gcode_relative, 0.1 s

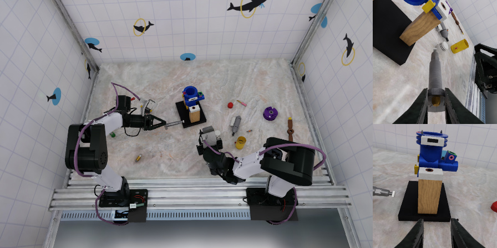R 249 -38 127, 96 22 -15, 24 -96 11, 26. L 301 143 119, 13 -92 -36, -57 -37 74, 16. Camera -174 2 945, 49 4 -87, 0 -100 -4

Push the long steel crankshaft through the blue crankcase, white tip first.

T1 G91 G1 X-0.6 Y-0.2 Z0.8 A0.0 B0.0 C0.0 S25.5
T2 G91 G1 X10.4 Y5.9 Z1.7 A0.9 B-7.1 C-0.9 S0.0
